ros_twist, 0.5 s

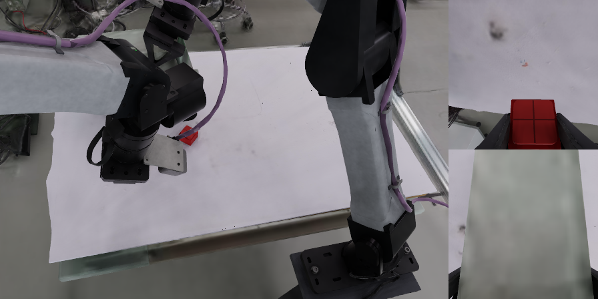R 411 -24 184, 11 36 -93, 95 -32 -2, 81. L 223 68 89, 24 23 -94, -97 11 -22, 30. Camera -80 8 569, 53 -21 -82, -21 -97 11

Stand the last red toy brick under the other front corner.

right_twist: {linear: {x: 0.000, y: 0.000, z: 0.000}, angular: {x: 0.00, y: 0.00, z: 0.00}}
right_gripper: {position: 0.062}
left_twist: {linear: {x: 0.011, y: -0.019, z: -0.008}, angular: {x: -0.99, y: -0.31, z: 0.59}}
left_gripper: {position: 0.014}
